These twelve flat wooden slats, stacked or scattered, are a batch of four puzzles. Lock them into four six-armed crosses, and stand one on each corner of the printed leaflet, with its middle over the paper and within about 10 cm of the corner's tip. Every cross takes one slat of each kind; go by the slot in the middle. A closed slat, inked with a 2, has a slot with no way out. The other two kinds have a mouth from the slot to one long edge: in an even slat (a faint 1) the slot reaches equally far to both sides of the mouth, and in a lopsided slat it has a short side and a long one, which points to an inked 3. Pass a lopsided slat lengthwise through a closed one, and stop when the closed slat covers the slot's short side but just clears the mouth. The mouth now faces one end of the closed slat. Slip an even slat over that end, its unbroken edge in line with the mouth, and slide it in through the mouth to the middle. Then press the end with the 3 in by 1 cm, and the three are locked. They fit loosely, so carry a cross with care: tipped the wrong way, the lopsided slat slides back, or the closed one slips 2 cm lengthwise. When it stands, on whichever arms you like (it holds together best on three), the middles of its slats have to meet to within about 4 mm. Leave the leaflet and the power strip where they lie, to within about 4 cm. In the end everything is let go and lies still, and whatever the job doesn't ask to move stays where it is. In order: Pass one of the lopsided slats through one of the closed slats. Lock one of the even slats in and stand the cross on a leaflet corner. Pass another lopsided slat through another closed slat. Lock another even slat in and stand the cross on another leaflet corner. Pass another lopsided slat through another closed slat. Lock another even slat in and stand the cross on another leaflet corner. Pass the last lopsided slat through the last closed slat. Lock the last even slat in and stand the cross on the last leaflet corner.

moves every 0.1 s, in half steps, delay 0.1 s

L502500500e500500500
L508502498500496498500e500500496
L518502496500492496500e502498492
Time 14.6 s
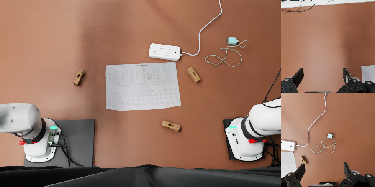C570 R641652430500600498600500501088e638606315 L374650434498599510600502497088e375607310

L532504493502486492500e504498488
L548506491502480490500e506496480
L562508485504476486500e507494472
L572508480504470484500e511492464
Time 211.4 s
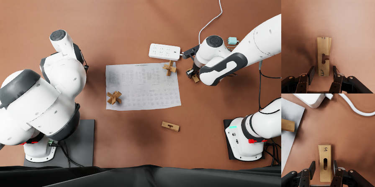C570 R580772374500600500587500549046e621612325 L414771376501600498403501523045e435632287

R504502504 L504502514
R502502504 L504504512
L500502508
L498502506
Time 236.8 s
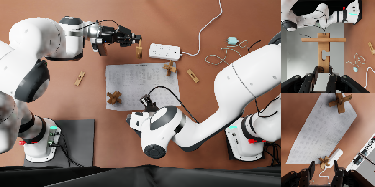C570 R515729323501572569443444560048e607612309 L501697385599500485500600501026e414617308

R557514467473536535500
R555510471475536535500
R553506475479536535500
R550502479479536533500
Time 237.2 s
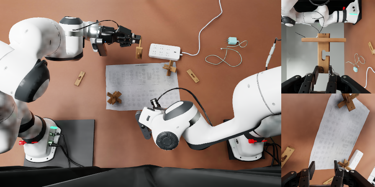C570 R523735315500585552462452579048e617606294 L501697385599500485500600501026e414617308

R545500477479536533500
R543504471473534531500
R543510463469534529500
R545516459467534525500
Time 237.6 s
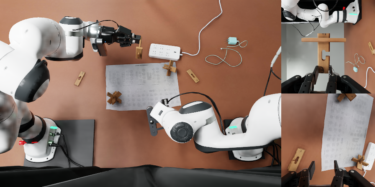C570 R531738312496591541483459589048e627606277 L501697385599500485500600501026e414617308

R547522453465536523500
R551530449462536521500
R553536447462536519500
R557544445462534515500
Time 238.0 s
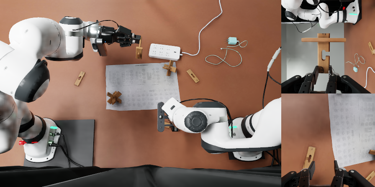C570 R539743307491596526503474597048e634606275 L501697385599500485500600501026e414617308

R559550445462534513500
R543540453470526509500
R533546459476520507500
R523550461480514502500
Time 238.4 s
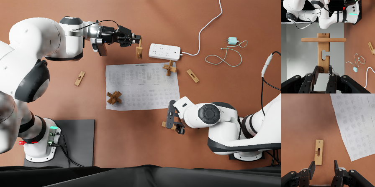C570 R548750302487598513519490598048e637605278 L501697385599500485500600501026e414617308

R517554462480512500500
R515552464480512500500
R507540466484510498500
R501536470488508498500
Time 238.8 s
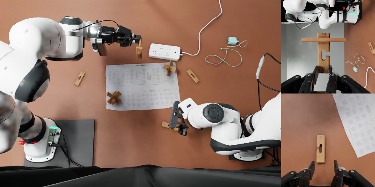C570 R552756300485599508524495597048e633604282 L501697385599500485500600501026e414617308

R495532474490506498500
R493532478492506498500
R494532480492504498500
R494530480494504496500
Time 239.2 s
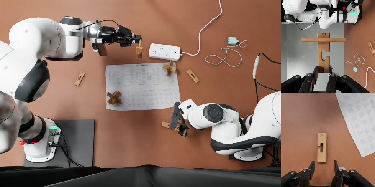C570 R552759299485599506524497597048e628605285 L501697385599500485500600501026e414617308

R494530480494506496500
R492528480494506498500
R490520480492506498500
R487512478492506498500
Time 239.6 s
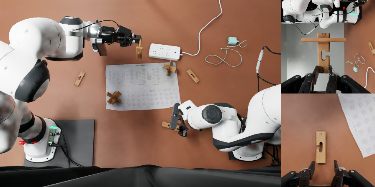C570 R553763299486599507524497597048e623605288 L501697385599500485500600501026e414617308

R487506478492506498500
R483502478494506500500
R483502478494506500500
R484502480494504500500
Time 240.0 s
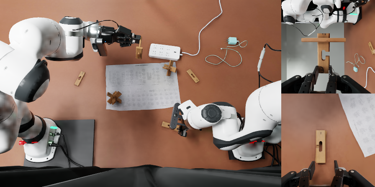C570 R553764299486599506525498597048e621605290 L501697385599500485500600501026e414617308

R486502482496504500500
R490502490
R496502494
hold
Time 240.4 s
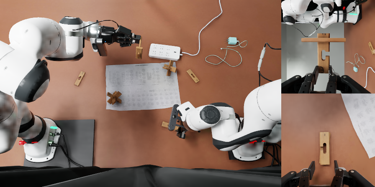C570 R551764297486599504526500596048e620606291 L501697385599500485500600501026e414617308

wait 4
R502498504
R502498504
R502498504
R502498504
R502498504
R502506504500498498500
R502512504
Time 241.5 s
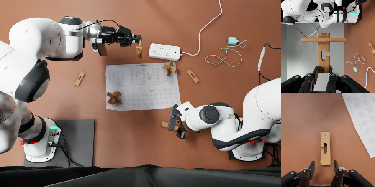C570 R551764296486599503527500596048e619606292 L501697385599500485500600501026e414617308

R502516504498500496500
R498518500498502500500
R494520494e464518605
R492524488e459522609
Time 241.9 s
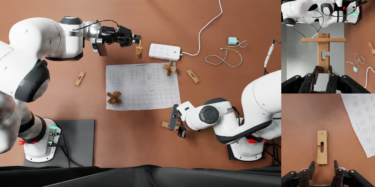C570 R553765298487599506525498597048e618606296 L501697385599500485500600501026e414617308

R492530490494504502500e456526603
R494534488494504500500e454528595
R492534484492502498500
R492530480492502498500
